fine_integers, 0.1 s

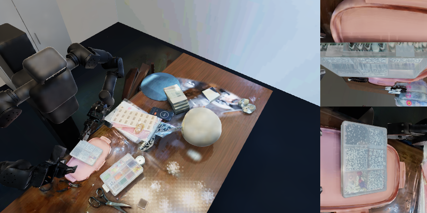R 234 -195 100, -16 58 -80, 98 17 -7, 66. L 123 -25 39, 10 -90 -43, 14 -41 90, 42. Camera 891 -300 1148, -36 53 -77, 82 57 1
23354,-19526,9970,-16750,-19396,-4823,6596,12271,-2537,3865,20026,2081,146,4234

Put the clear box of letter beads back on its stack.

23369,-19522,9982,-16739,-19407,-4818,6618,12600,-3885,3346,19987,2083,146,4196
